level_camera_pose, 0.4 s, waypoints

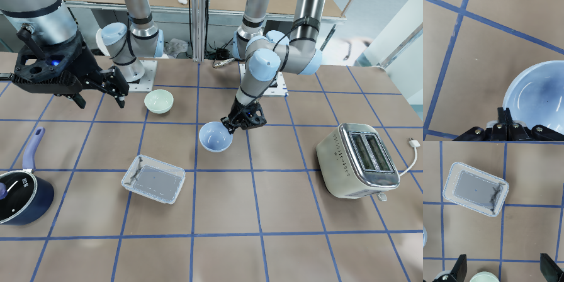R -244 350 291, 0 100 0, -100 0 -6, 88. L 114 594 392, -14 99 -6, -92 -16 -36, 2. Camera 706, 5 87 50, 100 -6 0
R439587323500600500400500494088 L529649348486599494408484464002

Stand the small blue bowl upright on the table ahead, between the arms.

L513657344486599494408484464000
